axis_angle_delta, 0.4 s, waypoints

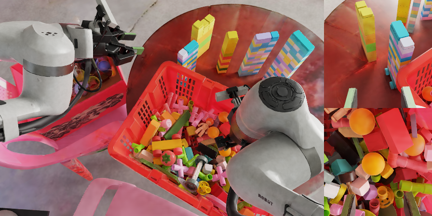R 290 -237 161, 1 0 -100, 35 -94 1, 55. L 543 57 267, 42 -72 -56, -86 -51 0, 50. Camera 102 -74 878, 37 6 -93, 6 -100 -4

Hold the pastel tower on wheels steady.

right position: 0.1 0.4 -0.1; rotation: 0.21 0.80 -0.56 0.6; gripper: 5.4
left position: -4.3 -7.6 -5.4; rotation: -0.22 -0.15 0.97 14.6; gripper: 5.1
